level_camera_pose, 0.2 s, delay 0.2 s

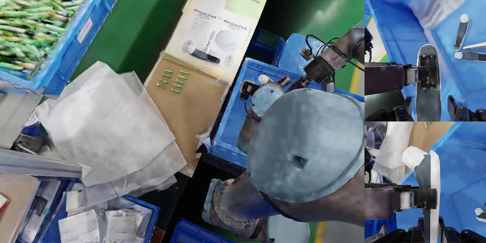R 365 757 302, -63 62 -47, 42 78 47, 23. L 330 750 336, 40 78 47, -64 61 -47, 56. Camera 903, -1 96 27, 100 1 0
R591689326437562453542578547023 L582687334540578547436561453056

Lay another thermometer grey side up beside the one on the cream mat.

R591689326437562453542578547000 L583688334540578547436561453015
